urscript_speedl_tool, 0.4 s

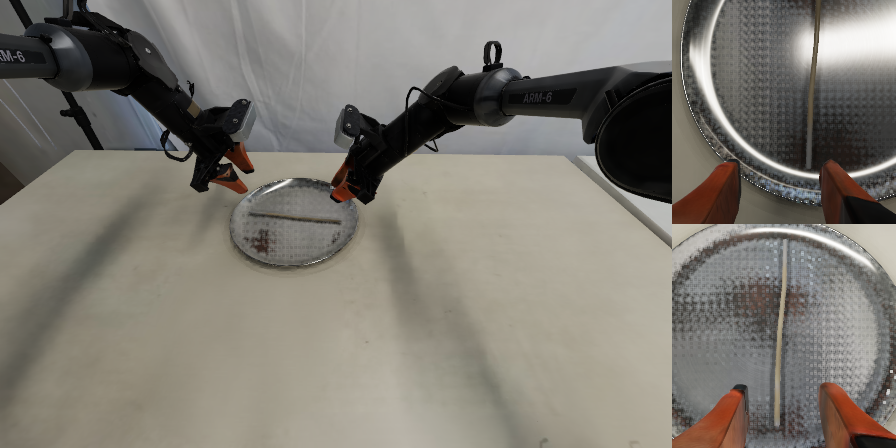R 8 300 397, -66 75 10, 9 -6 99, 39. L -172 298 423, 39 90 18, -10 24 -97, 39. Camera 392, 1 71 71, 100 -1 0

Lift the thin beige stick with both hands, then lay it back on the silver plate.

halt
